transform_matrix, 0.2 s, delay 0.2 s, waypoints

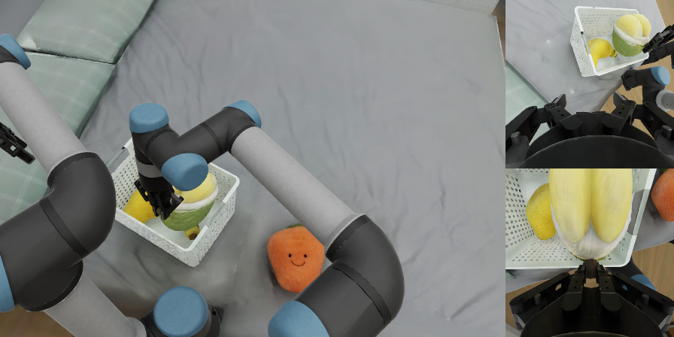R 199 371 273, -25 0 -97, -24 -97 6, 15. L 224 724 345, 0 -46 -89, -50 -77 40, 85. Camera -150 36 1180, 50 14 -86, 28 -96 0
right matrix: 0.938 -0.235 -0.255 0.199 -0.244 -0.970 -0.002 0.371 -0.246 0.064 -0.967 0.273; gripper: 0.015
left matrix: 0.866 -0.500 0.003 0.224 -0.442 -0.769 -0.461 0.724 0.232 0.398 -0.887 0.345; gripper: 0.085

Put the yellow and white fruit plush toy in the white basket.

right matrix: 0.938 -0.233 -0.255 0.199 -0.242 -0.970 -0.002 0.371 -0.247 0.063 -0.967 0.266; gripper: 0.000
left matrix: 0.865 -0.501 0.006 0.224 -0.443 -0.770 -0.460 0.724 0.235 0.396 -0.888 0.346
